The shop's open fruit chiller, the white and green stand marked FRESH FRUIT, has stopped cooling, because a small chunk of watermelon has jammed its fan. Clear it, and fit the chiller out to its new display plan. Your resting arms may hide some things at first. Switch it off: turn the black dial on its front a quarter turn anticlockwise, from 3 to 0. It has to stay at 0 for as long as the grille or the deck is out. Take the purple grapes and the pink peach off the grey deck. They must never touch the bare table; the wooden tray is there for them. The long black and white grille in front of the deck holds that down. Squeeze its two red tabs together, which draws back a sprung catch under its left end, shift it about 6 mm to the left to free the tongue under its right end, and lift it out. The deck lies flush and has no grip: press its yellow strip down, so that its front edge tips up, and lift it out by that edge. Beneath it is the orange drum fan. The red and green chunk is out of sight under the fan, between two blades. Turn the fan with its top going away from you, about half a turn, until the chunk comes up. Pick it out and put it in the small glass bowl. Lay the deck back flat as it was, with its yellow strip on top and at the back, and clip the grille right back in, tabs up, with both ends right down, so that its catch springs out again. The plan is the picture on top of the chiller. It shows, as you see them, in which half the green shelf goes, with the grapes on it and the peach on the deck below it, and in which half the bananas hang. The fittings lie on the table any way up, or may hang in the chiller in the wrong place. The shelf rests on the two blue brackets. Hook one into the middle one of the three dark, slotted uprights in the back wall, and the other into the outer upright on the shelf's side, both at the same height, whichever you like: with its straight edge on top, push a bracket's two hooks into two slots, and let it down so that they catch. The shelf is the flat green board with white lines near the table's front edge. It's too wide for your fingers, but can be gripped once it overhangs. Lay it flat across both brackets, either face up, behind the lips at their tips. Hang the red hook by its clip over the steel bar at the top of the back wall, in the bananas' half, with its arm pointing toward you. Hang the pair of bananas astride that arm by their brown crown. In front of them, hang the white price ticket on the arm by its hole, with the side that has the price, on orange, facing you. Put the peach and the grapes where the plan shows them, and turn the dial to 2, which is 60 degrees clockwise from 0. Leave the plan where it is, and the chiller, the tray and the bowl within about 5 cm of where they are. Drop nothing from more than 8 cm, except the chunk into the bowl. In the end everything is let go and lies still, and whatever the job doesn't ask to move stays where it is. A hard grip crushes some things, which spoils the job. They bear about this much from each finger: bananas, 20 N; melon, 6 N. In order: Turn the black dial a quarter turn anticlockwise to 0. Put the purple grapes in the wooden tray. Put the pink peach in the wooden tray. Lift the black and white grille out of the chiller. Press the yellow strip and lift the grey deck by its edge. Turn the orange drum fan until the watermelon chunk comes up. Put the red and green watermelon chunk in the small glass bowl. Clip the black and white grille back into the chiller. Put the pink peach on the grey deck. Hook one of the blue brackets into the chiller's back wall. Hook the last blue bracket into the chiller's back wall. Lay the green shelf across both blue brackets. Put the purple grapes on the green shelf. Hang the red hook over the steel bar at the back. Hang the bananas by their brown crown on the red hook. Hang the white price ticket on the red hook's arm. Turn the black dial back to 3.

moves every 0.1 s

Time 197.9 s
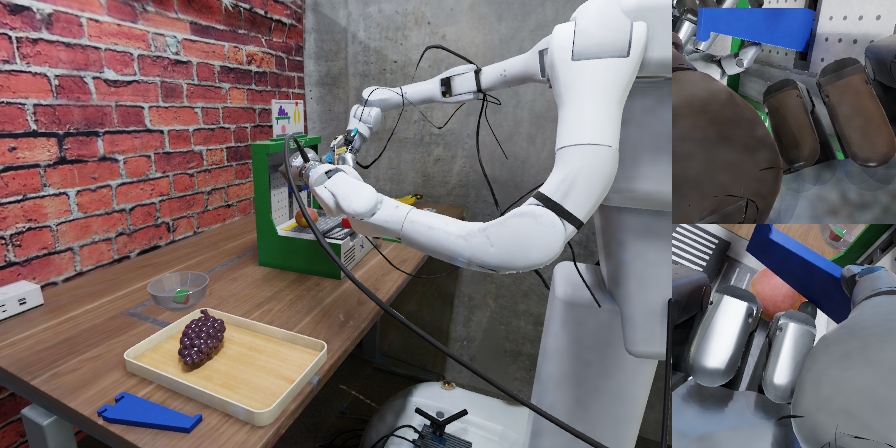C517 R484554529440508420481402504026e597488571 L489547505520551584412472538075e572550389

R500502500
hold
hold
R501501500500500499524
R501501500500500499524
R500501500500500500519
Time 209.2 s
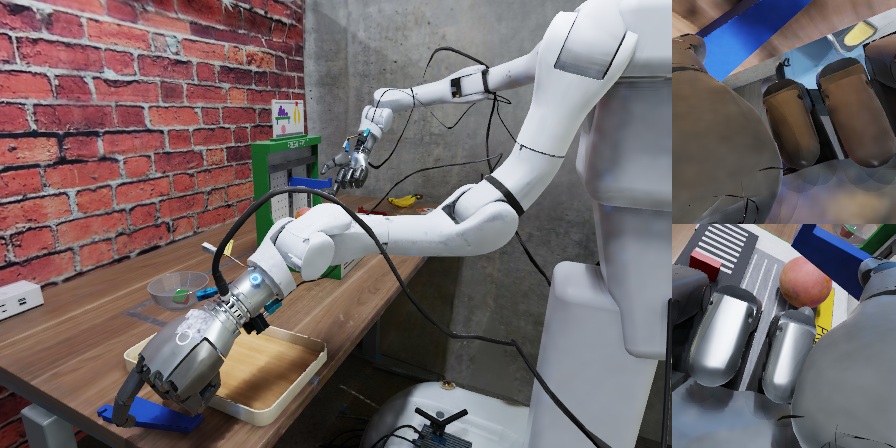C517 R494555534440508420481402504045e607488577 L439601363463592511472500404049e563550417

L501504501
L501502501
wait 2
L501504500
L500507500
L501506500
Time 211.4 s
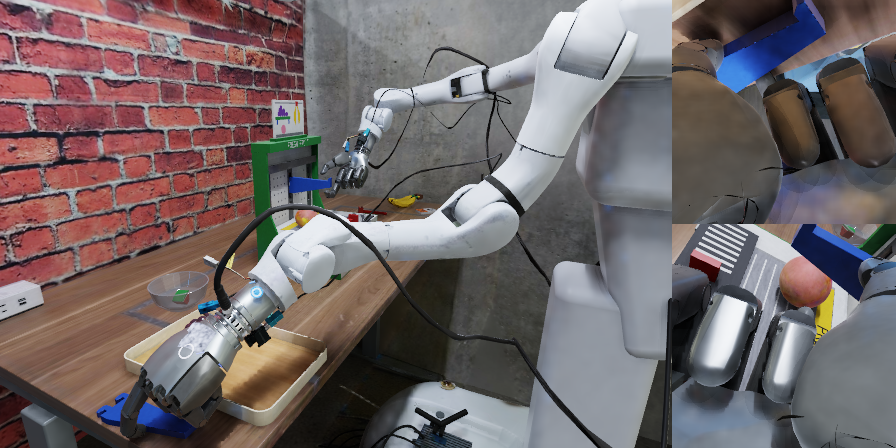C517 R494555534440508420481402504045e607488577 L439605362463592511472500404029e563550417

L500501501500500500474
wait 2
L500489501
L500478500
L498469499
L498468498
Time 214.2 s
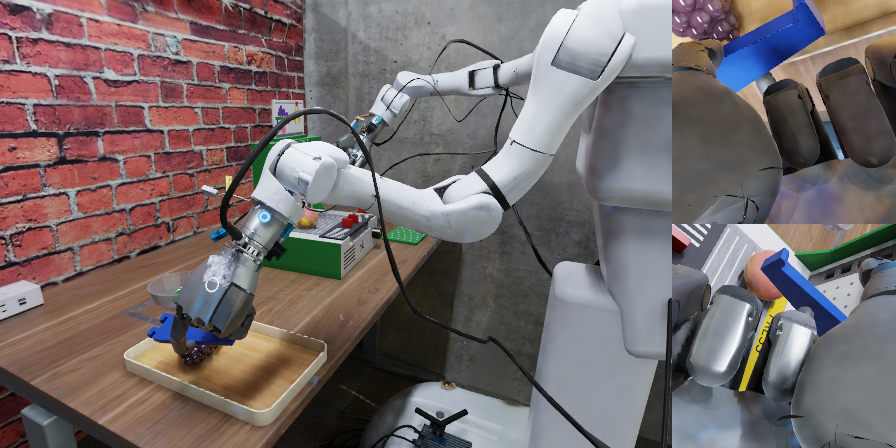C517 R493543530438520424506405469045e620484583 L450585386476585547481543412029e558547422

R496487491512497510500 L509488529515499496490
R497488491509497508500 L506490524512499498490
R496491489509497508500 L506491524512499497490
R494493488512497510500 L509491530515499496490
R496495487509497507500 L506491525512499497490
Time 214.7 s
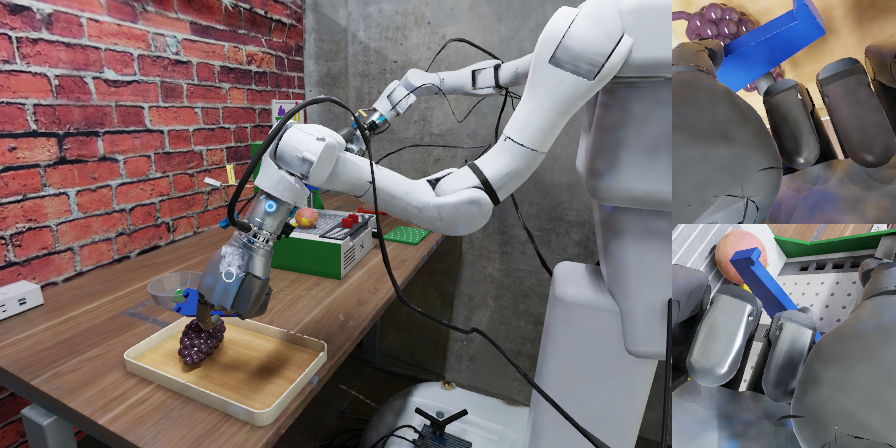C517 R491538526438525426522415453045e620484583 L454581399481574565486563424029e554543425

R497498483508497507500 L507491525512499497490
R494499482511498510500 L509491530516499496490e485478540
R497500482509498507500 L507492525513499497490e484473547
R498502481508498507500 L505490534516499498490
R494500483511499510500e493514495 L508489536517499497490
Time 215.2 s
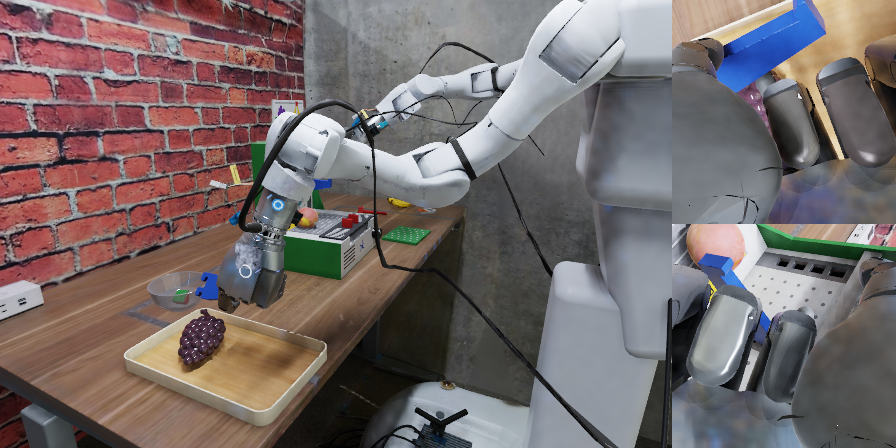C517 R487537520435529429535429439045e617487582 L460578410485561578493578438029e548533440

R497503482509498507500 L505490534516500497490
R497502481508498507500 L505489535516500498490
R494499483510499509500 L507488536516499497490
R497502481509499508500 L506489534514499497490
R500503487504499503500 L505488535515500498490e484454517
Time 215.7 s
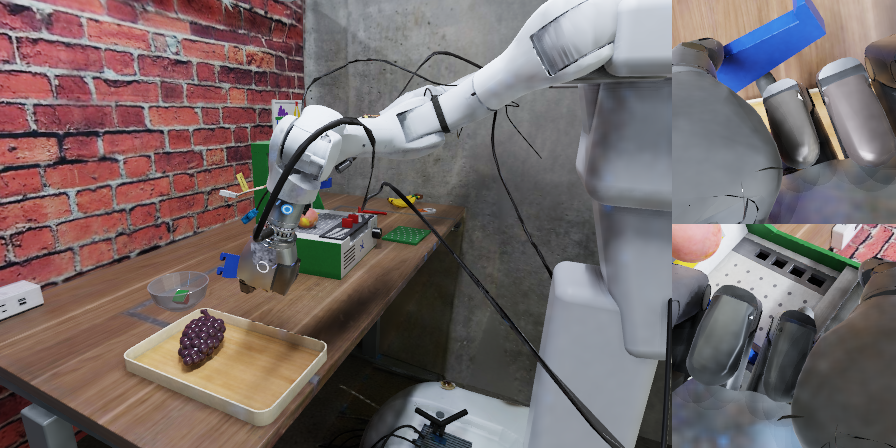C517 R485537513432530433544445430045e613492579 L464575423488543589498590456029e541515454

R501503494 L508489536516500497490e484452514
L507488537515500497490
L507488537514500497490
L510489537514501497490e491463506
L510488539514501497490e491462504
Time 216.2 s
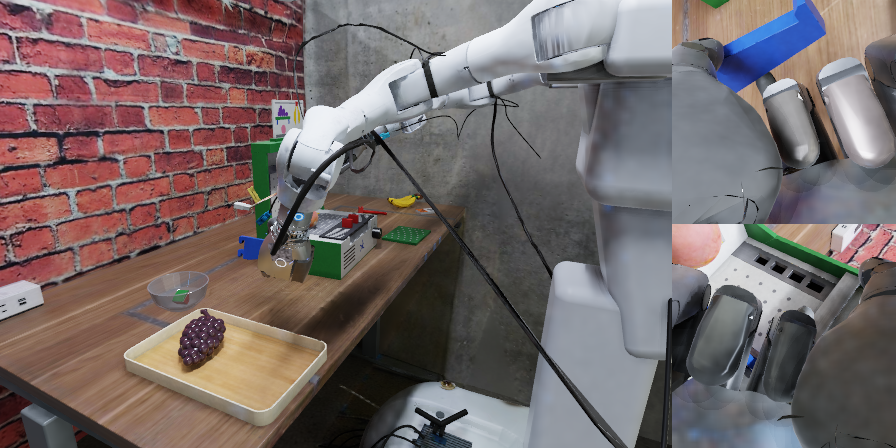C517 R485537512432531433545445430045e613492579 L470572438491523597505597477029e535497459

L503490526510500499490
L504490526509500499490
L508490530509501498490e499479504
L511489538511502497490e499475504
L506490529509501498490
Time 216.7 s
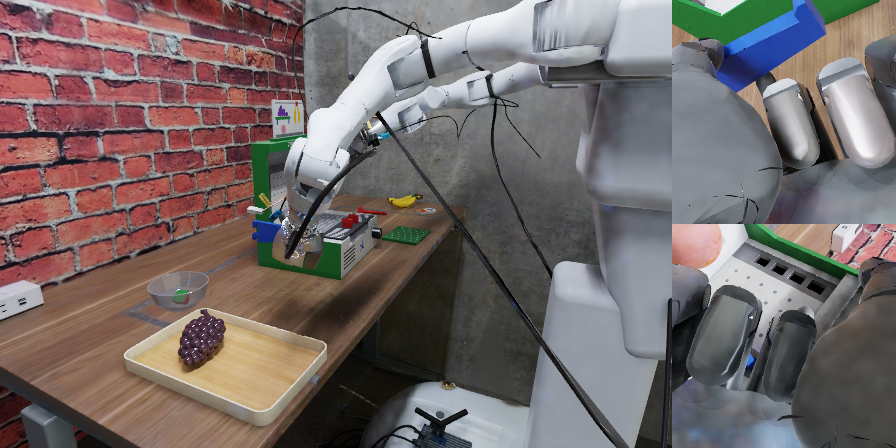C517 R485537512433531433545445430045e613492579 L475567453493506600510599495029e534485460

L506490528507501498490
L509489532507501498490e502477505
L511487538508502498490e501470504
L506488528506501499490
L505487528504502499490
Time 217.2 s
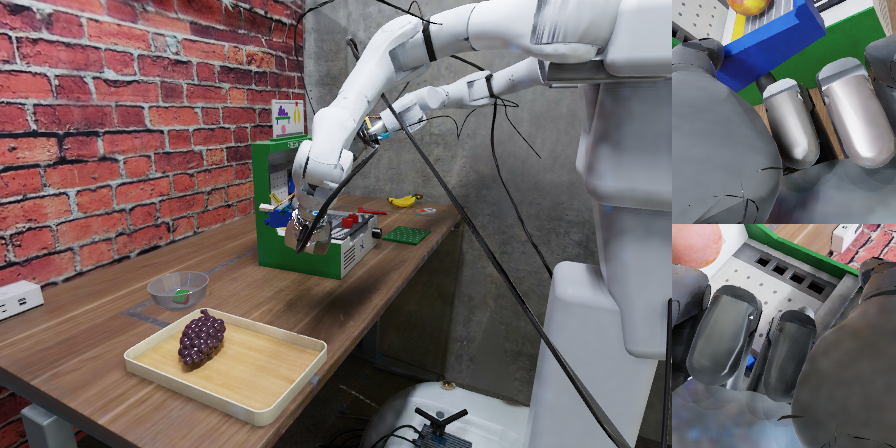C517 R485537512433531433545445430045e613492579 L479564466494497600514599504029e534477462

L509488532502502499490e503467502
L510484539503503499490e504461501
L505484530504502500490
L504483528500502500490
L508484530494503500490e511451499
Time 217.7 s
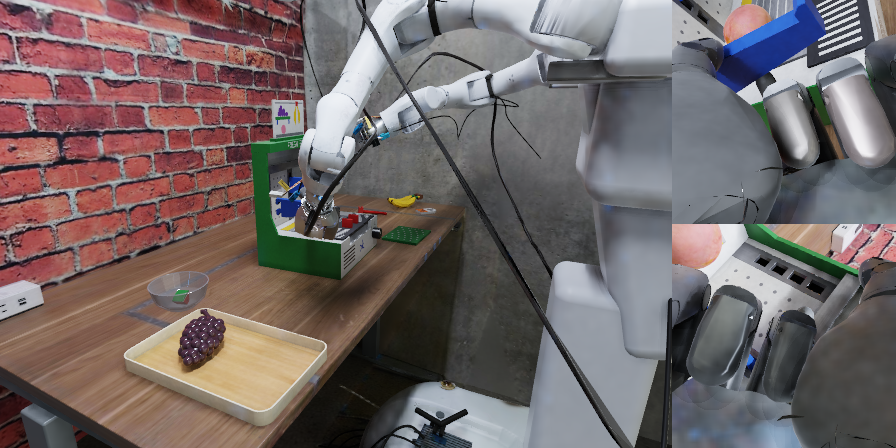C517 R485537512433531433545445430045e613492579 L484560479498499600518598501029e537462463

L508477537494503501490e515444496
L502478528
L497482525498502501490
L494489521495502500490e507477496
L491486524495503501490e506476493
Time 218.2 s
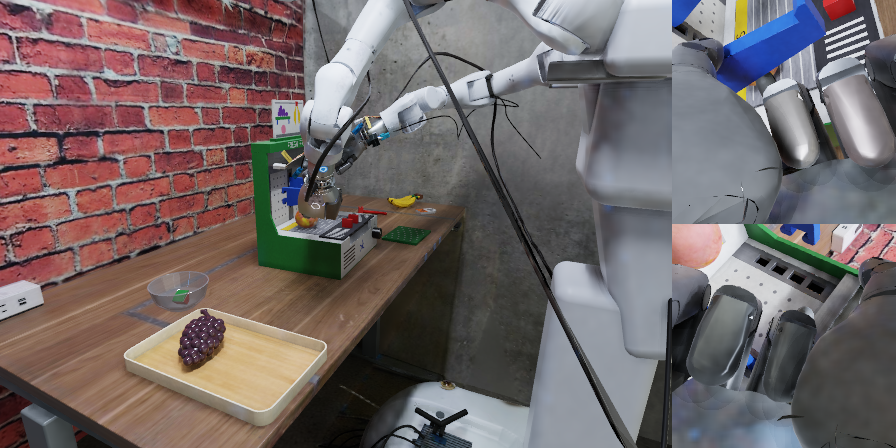C517 R485537512433531433545445430045e613492579 L485555490501509600518598491029e541446461

L492486518
L491490513
L490496508e491490485
L489498507e488489480
L489494508
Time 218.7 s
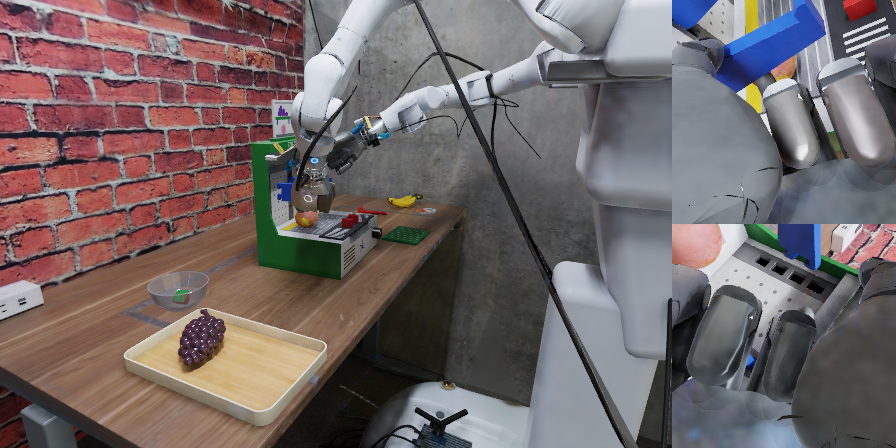C517 R485537512433531433545445430045e613492579 L481553494502510599518598489029e539441456

L490494508
L492497506e493495488
L492499505e492495487
L492495506
L495495505
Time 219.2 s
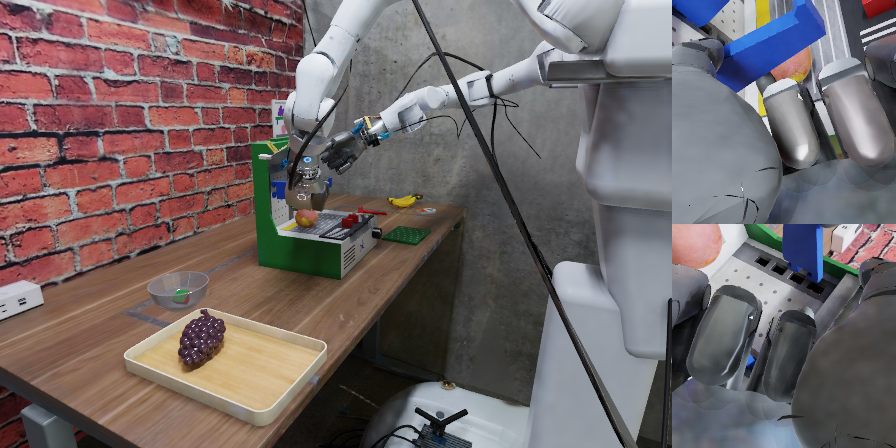C517 R485537512433531433545445430045e613492579 L478552496502510599517598490029e536440452

L498497503
L499498502
L499498502
L499498502
L499498502
L499498501
hold
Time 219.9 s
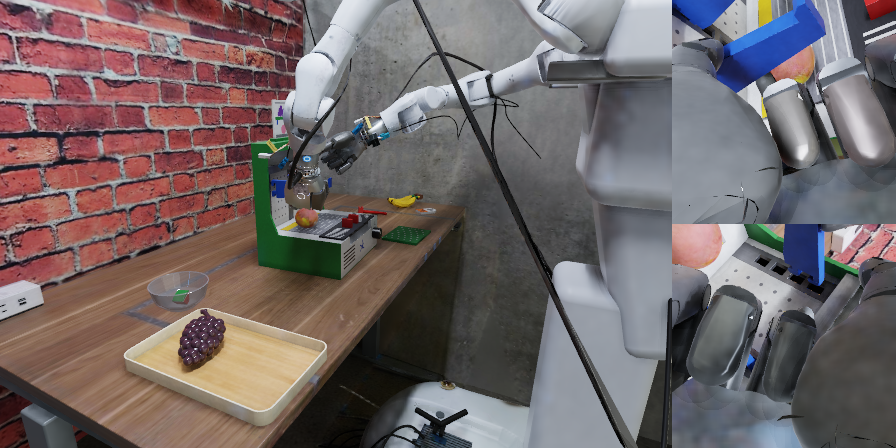C517 R485537512433531433545445430045e613492579 L478552496502510600517598490029e536440452

hold
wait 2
L497500502
L494500503
L495501502499500499490
L495502501
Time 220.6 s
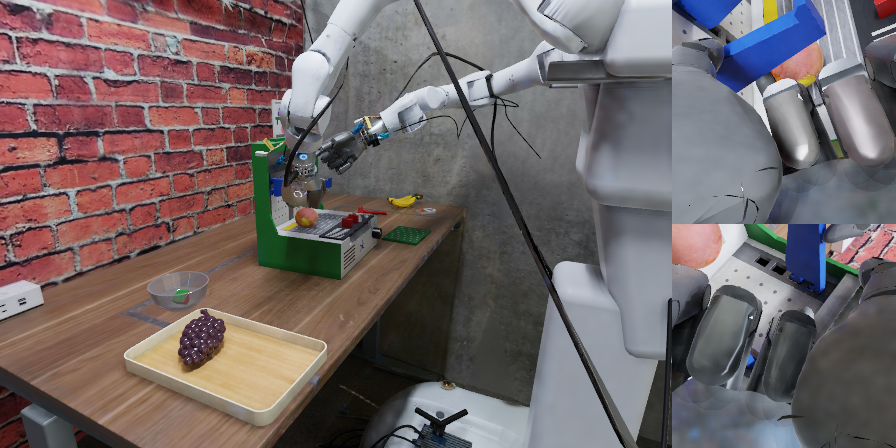C517 R485537512433531433545445430045e613492579 L476551498503510599517598490029e536440452

L494502501
L495502500
L494503500
L500500500
L500500500500500500490
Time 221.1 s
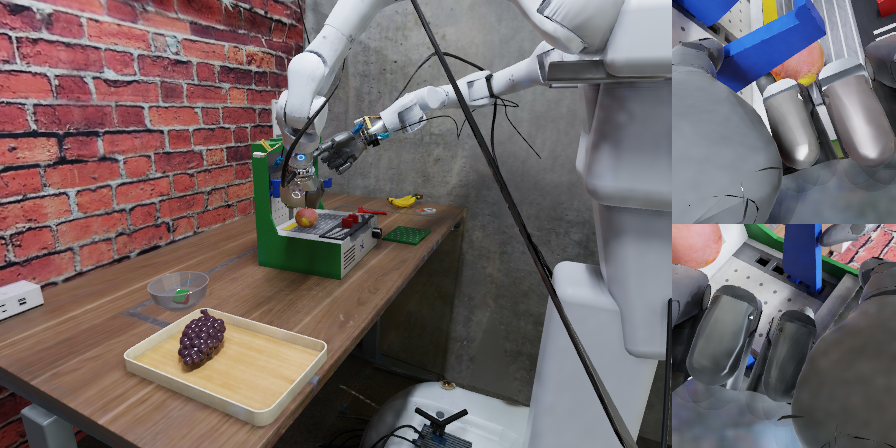C517 R485537512433531433545445430045e613492579 L475552498503510599518598489029e535441452

hold
hold
hold
hold
L500500498
L501500497
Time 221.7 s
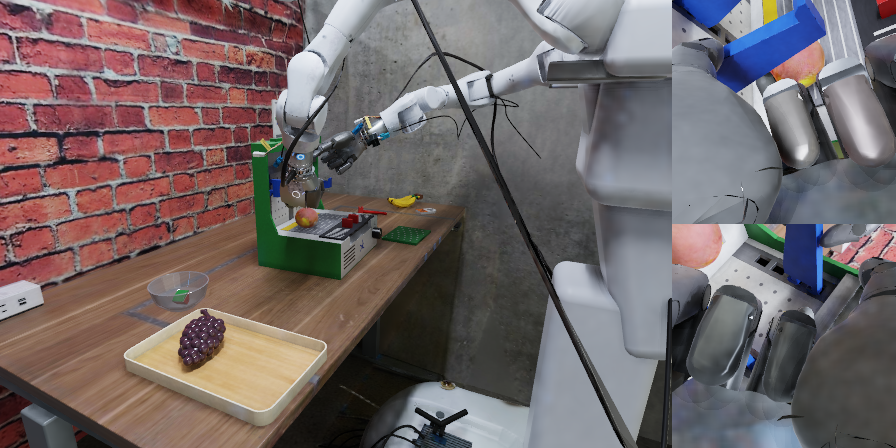C517 R485537512433531433545445430045e613492579 L475552499503510599518598489029e535441452

L501500496
L500500495
L500500497
L500500498
hold
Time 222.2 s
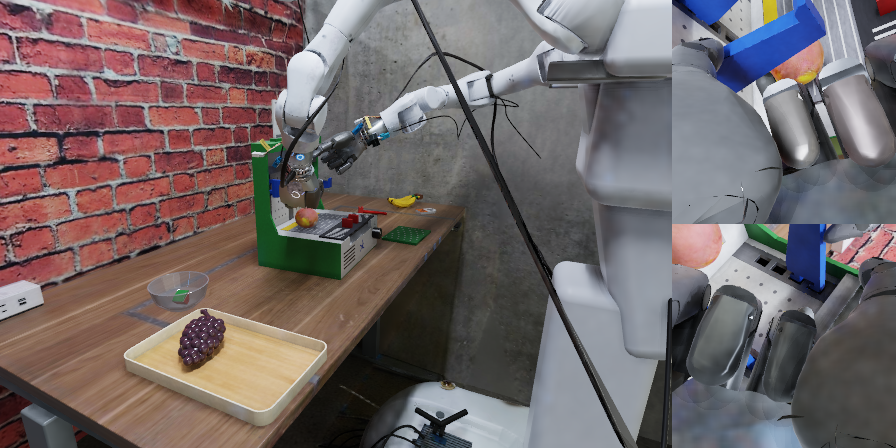C517 R485537512433531433545445430045e613492579 L475552497503510599518598489029e535441451

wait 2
L501501500
L500501501501499500490
L499501502
L498501502
L498502502
L497502502
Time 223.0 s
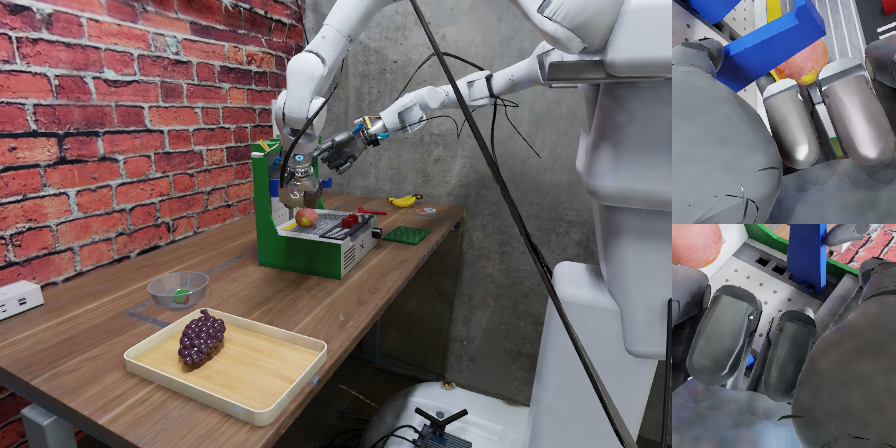C517 R485537512433531433545445430045e613492579 L474552498503509600518598490029e535442451

L496503503
L495503503
L495503503
L496503503
L498503502
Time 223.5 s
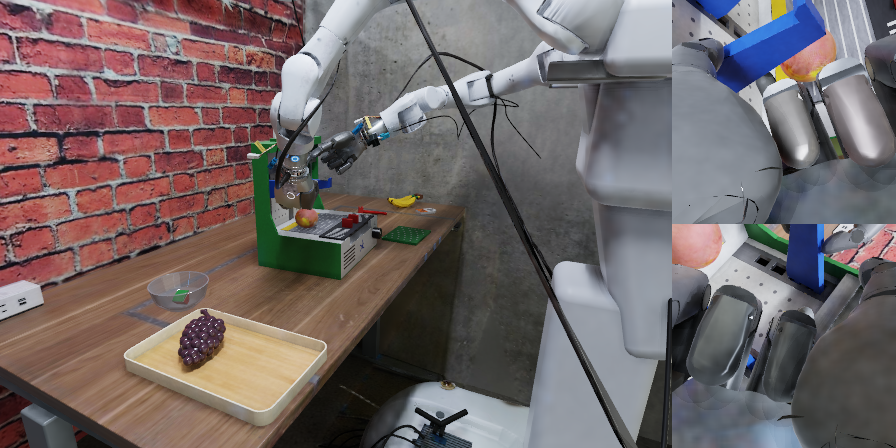C517 R485537512433531433545445430045e613492579 L472552499502509600518598490029e533443451

L499502501
hold
hold
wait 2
L501503500
L502504500
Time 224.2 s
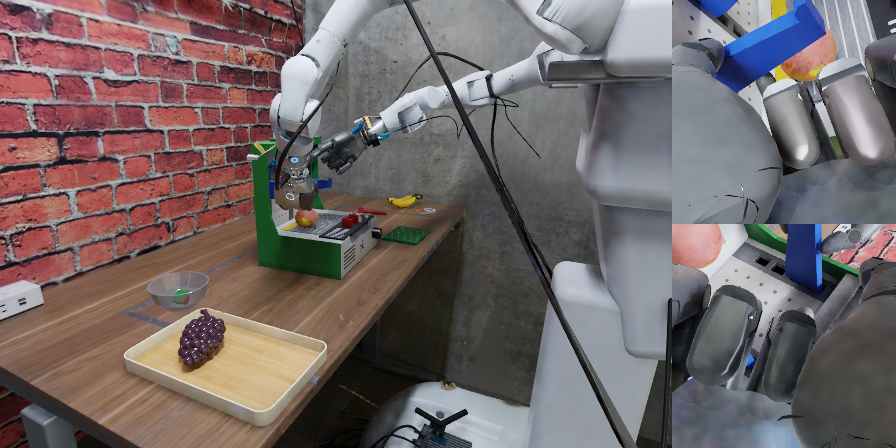C517 R485537512433531433545445430045e613492579 L472553499502509600518598490029e533444451

L502505500
L502506500
L502505500
L502503500
hold
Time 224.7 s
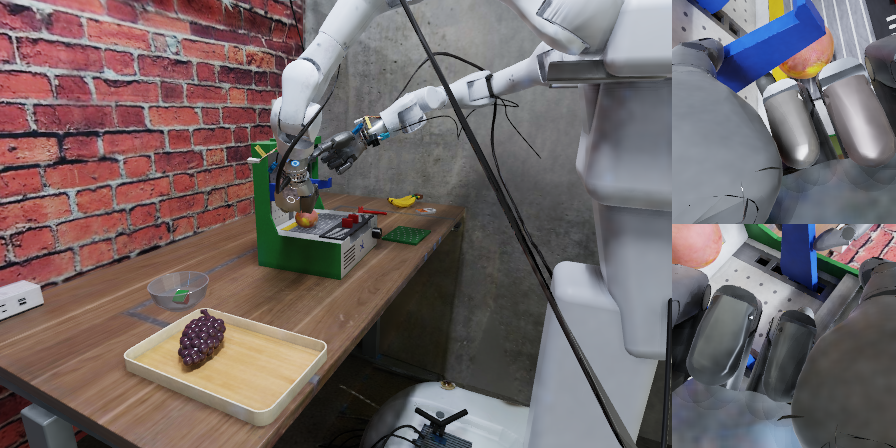C517 R485537512433531433545445430045e613492579 L472554499502509600518598490029e533445451

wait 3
L501501500500500500521
L501501500500500500521
L501501500500500500518
hold
hold
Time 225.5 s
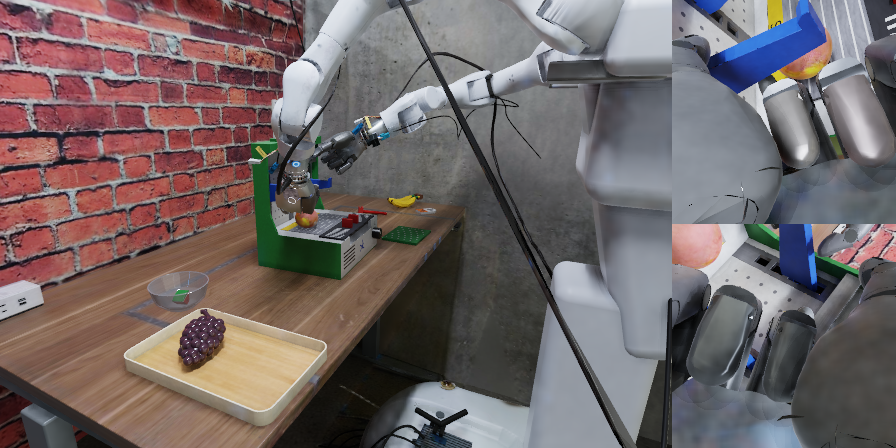C517 R485537512433531433545445430045e613492579 L472555499502509600518598490043e533445451

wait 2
L502499492
L504500485
L504500482
L501498489
L500498492
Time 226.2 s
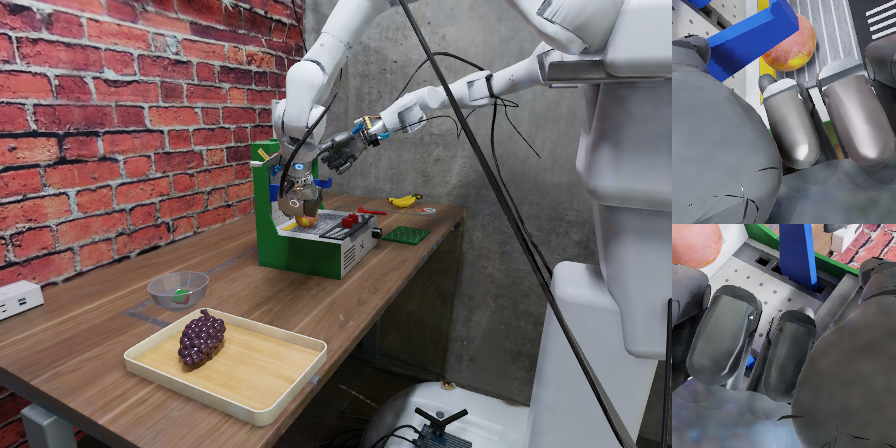C517 R485537512433531433545445430045e613492579 L474555494502509600518598490043e533444450

L500498492
L501499490
L501498491
L500498491
L500498492
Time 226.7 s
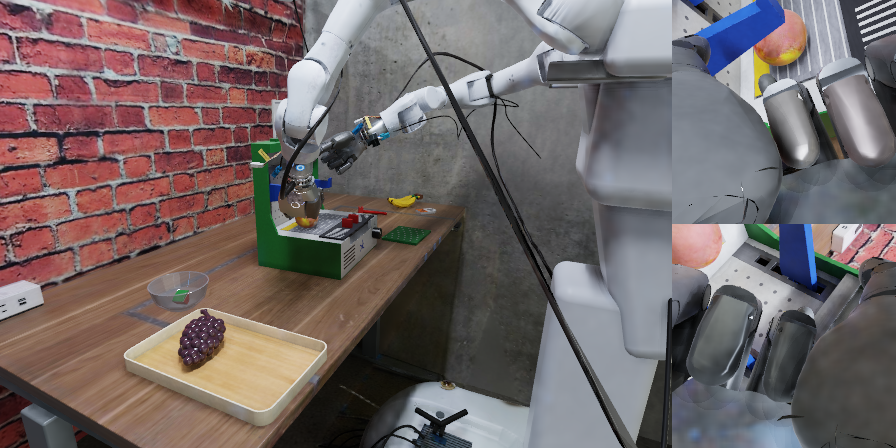C517 R485537512433531433545445430045e613492579 L475555491503509600518598490043e532443449

L500498493
L499498496
L498498498
L499498499
L499498499
L499498499
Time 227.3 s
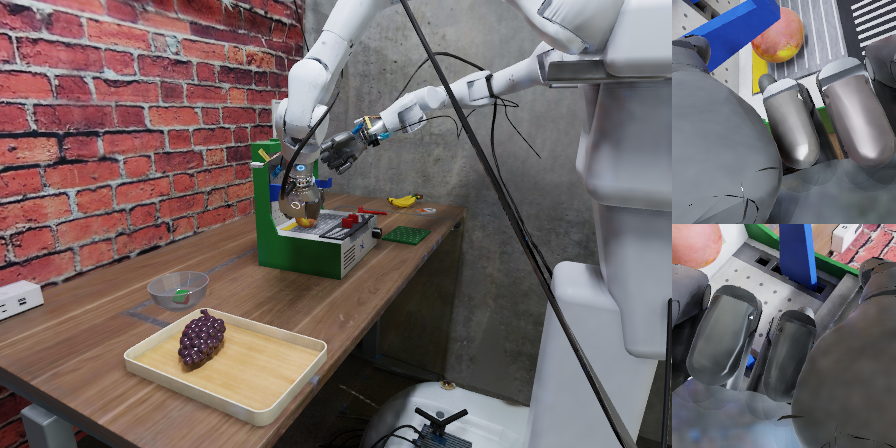C517 R485537512433531433545445430045e613492579 L476555489502509600518598490043e532443449

hold
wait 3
L500498485500500500507
L499496471500500500507
L497495461
L497496473e499502500
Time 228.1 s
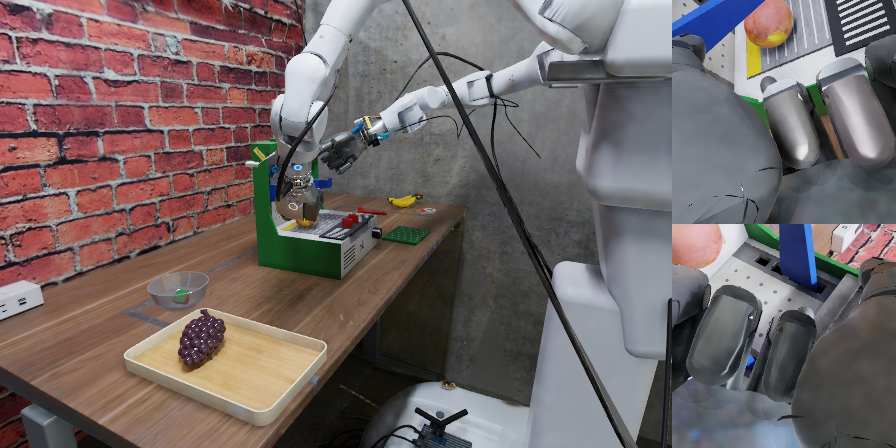C517 R485537512433531433545445430045e613492579 L475553479503509600518598491049e531442446

L490500475497495502500e503503507
L486506472493492504500
L487507472493492504500
L485506475493491504500
L480507474492489505500
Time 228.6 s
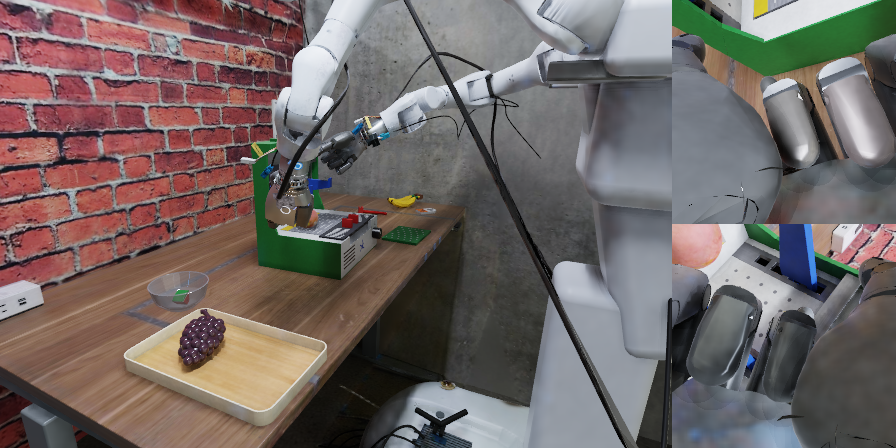C517 R485537512433531433545445430045e613492579 L467555466487518598513598483049e532442447

L483506477493491505500
L485505476493491506500
L483505472492490506500
L487504475492492505500e501491493
L488502474492493506500e500489491
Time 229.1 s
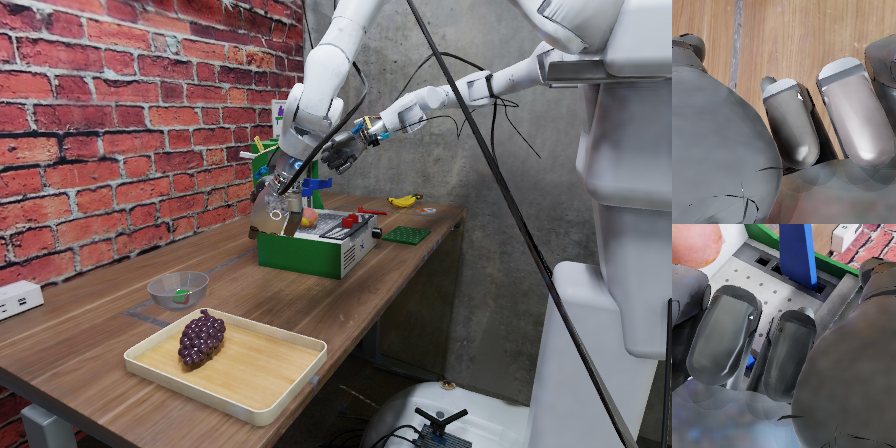C517 R485537512433531433545445430045e613492579 L459558453470529591506596471049e533440448

L487499473493492508500
L490501474493493508500
L493501472492493507507
L493501468491492508507e500495495
L495501471492493507500e498493491
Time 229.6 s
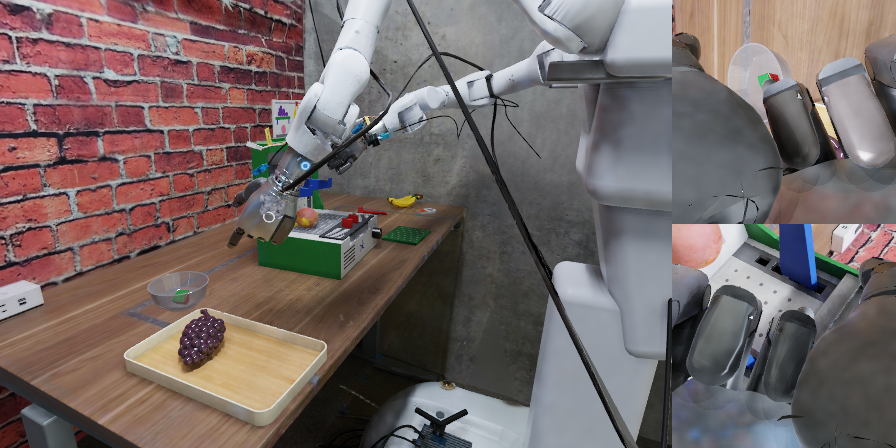C517 R485537512433531433545445430045e613492579 L453557438453535581496591458055e534439448

L497497473493494507500
L497494470492495509500
L498496471492496508500
L502497470491496507500e497501496
L502494467490496509500e496501494
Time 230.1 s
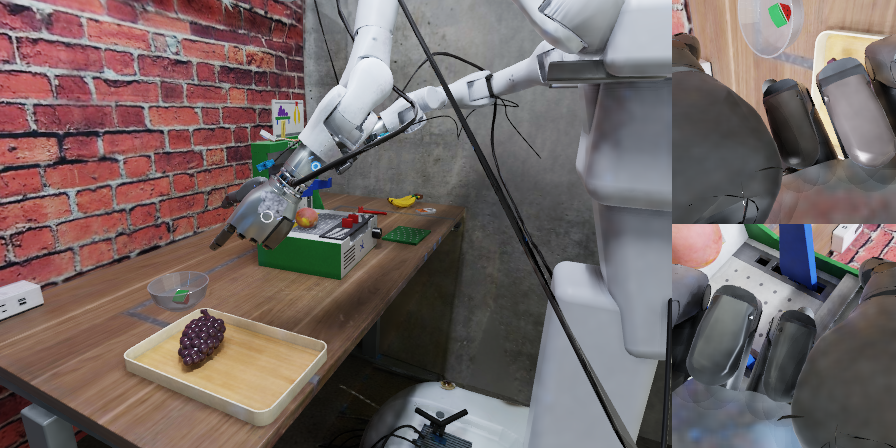C517 R485537512433531433545445430045e613492579 L450553423441538571486582445055e533439447

L503493471492496508500
L505492472491496508500
L506490469490496509500
L507492474491498507500e493506495
L510489472490499509507e490509491
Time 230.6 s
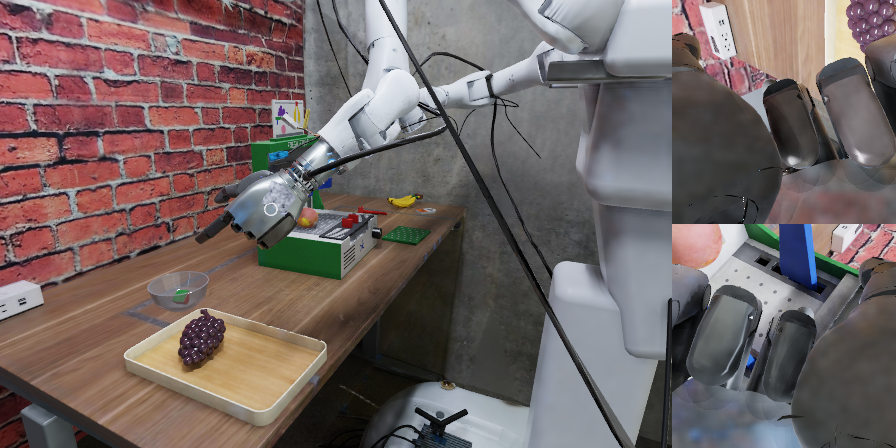C517 R485537512433531433545445430045e613492579 L451546408431537562476569432057e531442445

L512482465488499512507
L517480463486499512500
L519479466486499511500
L520477471485501511500
L520476474486502512500e482523473
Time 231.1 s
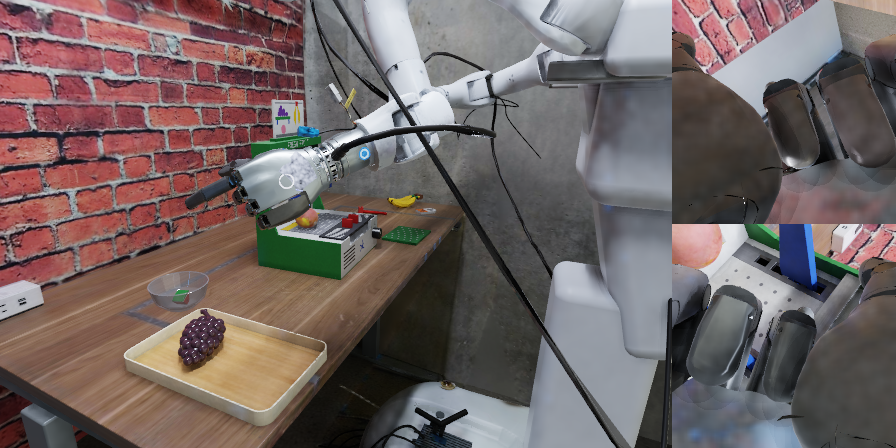C517 R485537512433531433545445430045e613492579 L458531391421532553462543418061e524450439

L521474477486503512500e486531488
L520474484486505510500
L519469490484507511507
L519465490483507512507e515572556
L518465499483509511500e529592566
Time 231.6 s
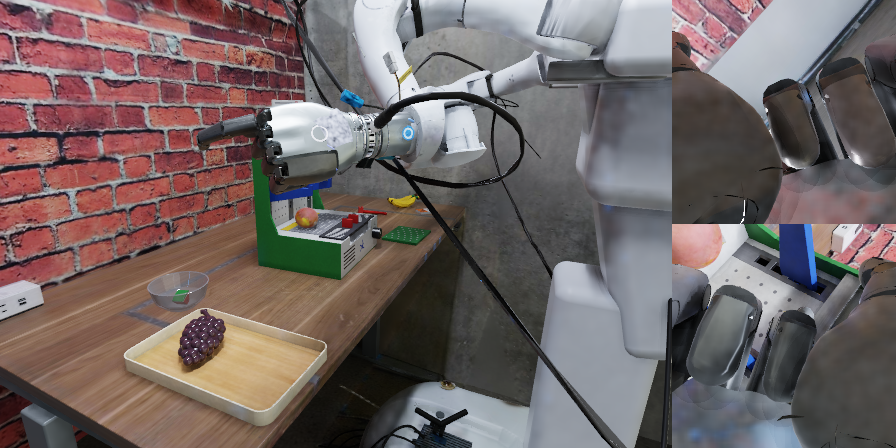C517 R485537512433531433545445430045e613492579 L468514382417525551451513414067e524471445

L519467505482510509500
L519468508482510509500
L518468509483510509500e534582510
L516471514483510508500
L516471517483510508500
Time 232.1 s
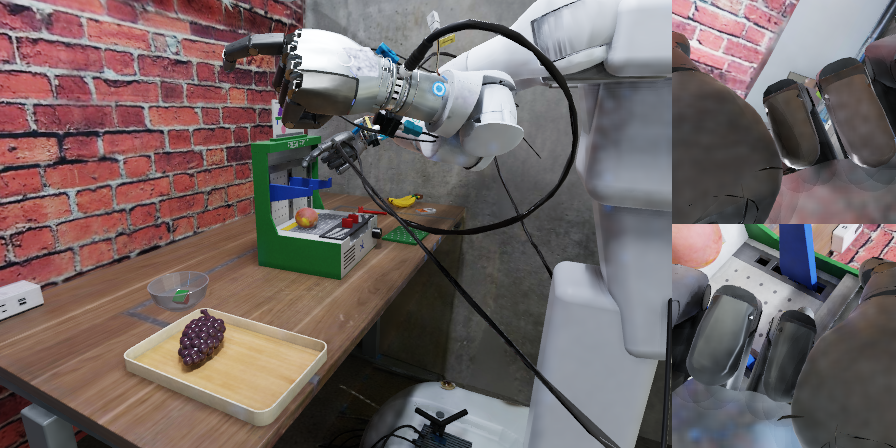C517 R485537512433531433545445430045e613492579 L476497385420524556440483422067e537506456

L509484511490507504500e520542491
L503499505496503500500e512522496
L500503502
hold
hold
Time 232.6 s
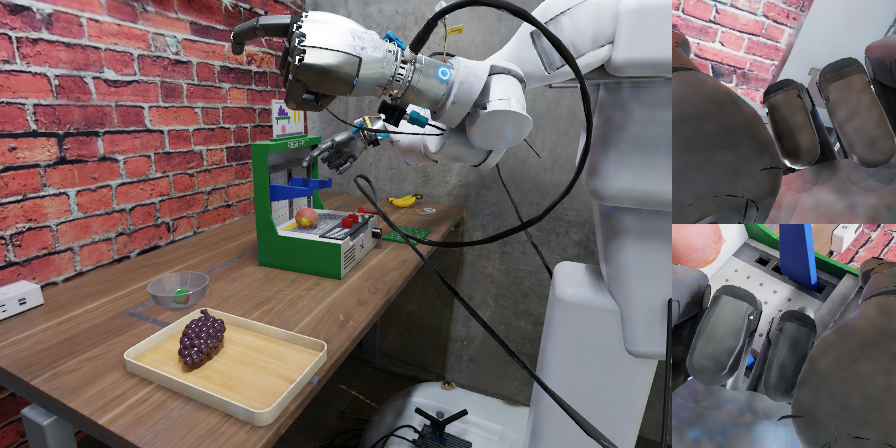C517 R485537512433531433545445430045e613492579 L479493387423526558436474427067e543518453

L506488510494504503506
L511474519488509507506
L512471524485511508500e518541477
L510475527484511507500e518538474
L508478531484512506500
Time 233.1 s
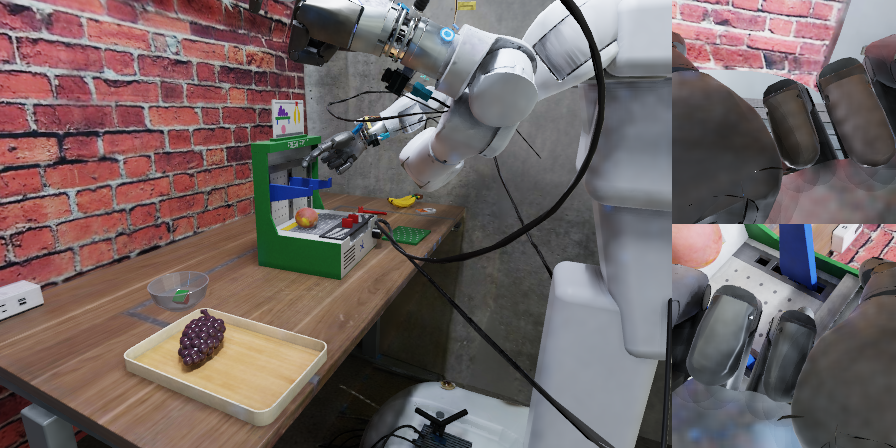C517 R485537512433531433545445430045e613492579 L483481396428528564432455442072e547529447

L507478533484512506500
L505481534485512506500e509523472
L504484534485512506500e510522471
L502493524490508503500
L501494525490508503500
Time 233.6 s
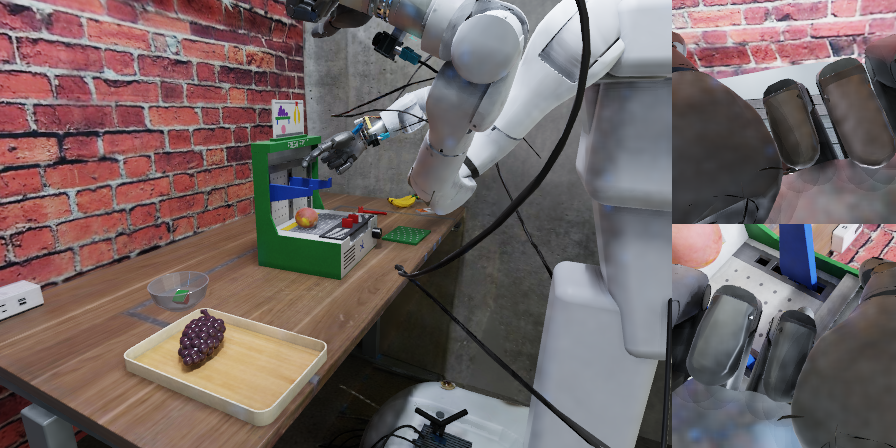C517 R485537512433531433545445430045e613492579 L486472412438537569429436470072e550538434

L501492532488511504500e506514472
L501493525490508503500e511518468
L500501527489509501500
L499500533488511502500
L499498526491508502500e505509470
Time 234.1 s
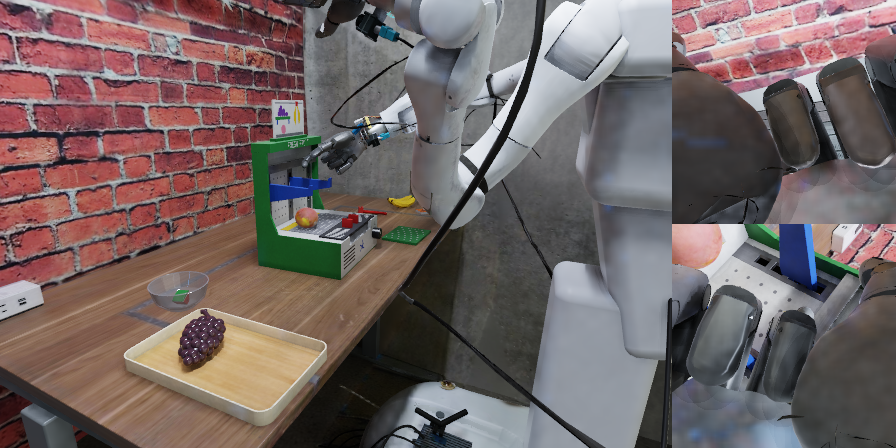C517 R485537512433531433545445430045e613492579 L486469425446546571430429493072e551542423

L499499526490508502500e508511463
L498508533486511501500
L499505527490509501500
L498505526490508501500e501500468
L497506531487510501500e499498458
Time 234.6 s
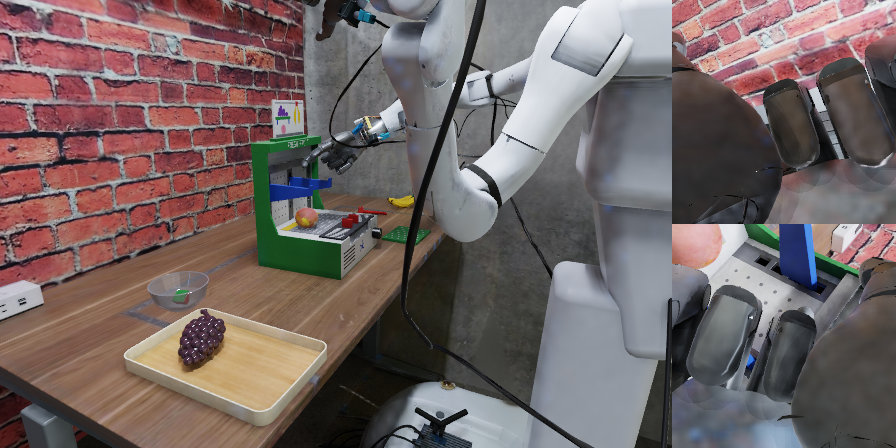C517 R485537512433531433545445430045e613492579 L486469439455556569434427516072e551543409

L498510526489508499500
L498511526489508499500
L497512531487511500500e493488465
L498508524490509500500e497489462
L497516523488507499500
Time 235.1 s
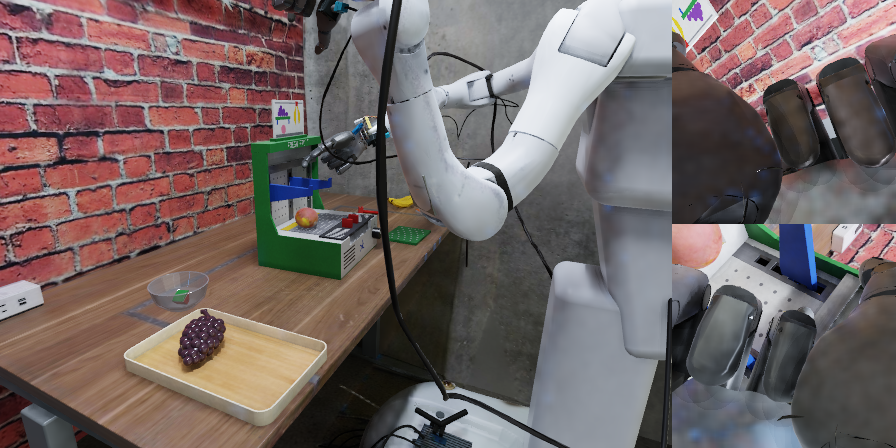C517 R485537512433531433545445430045e613492579 L485474451465569563438432539072e548538394

L498519528486509498500
L499512523490508499500e491483478
L499512522490507499500e490480474
L498522524485508497500
L499518519489507497500
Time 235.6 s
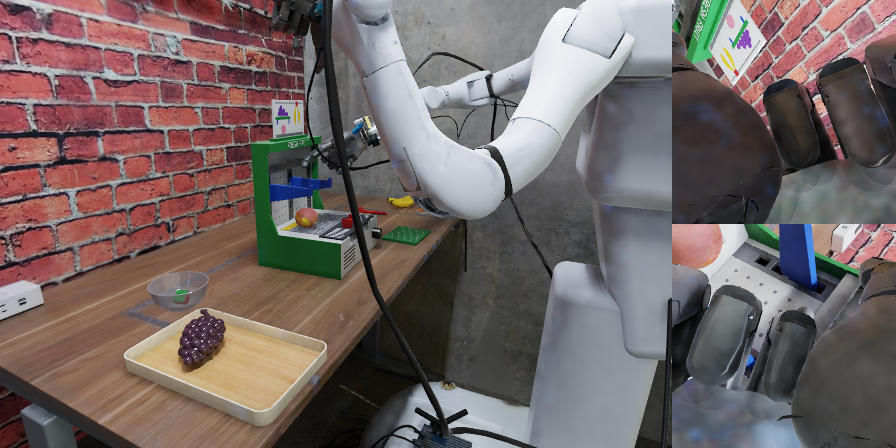C517 R485537512433531433545445430045e613492579 L485482463476582552443445560072e542529385

L500515519489507498500
L501520523485509497500e483469484
L503524526482509495500e481461482
L502528522481507493500
L506527520482506492500
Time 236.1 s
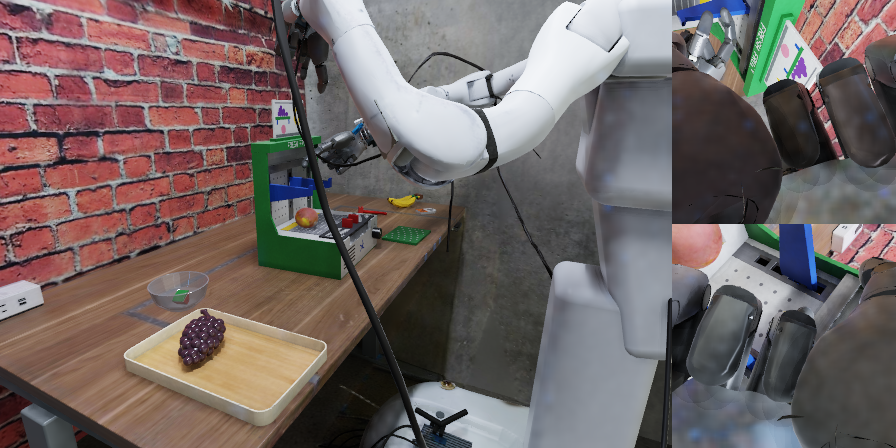C517 R485537512433531433545445430045e613492579 L486492473488593533448465578072e534517381

L507523518483506493500e482464498
L505512511490504496500e489469491
L503512505490500495500
L506513506490499493500
L508512509490500494500e491478501
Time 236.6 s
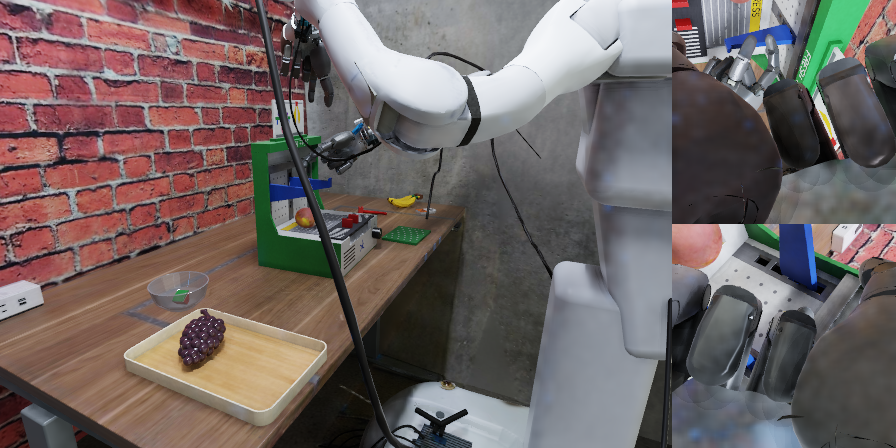C517 R485537512433531433545445430045e613492579 L490501479502599511450491586072e528505382

L505505506494501496500e495477494
L502505502494500497500
L502505502495499497500
L504505504495499497500e496486499
L504504503496500497500e496483497
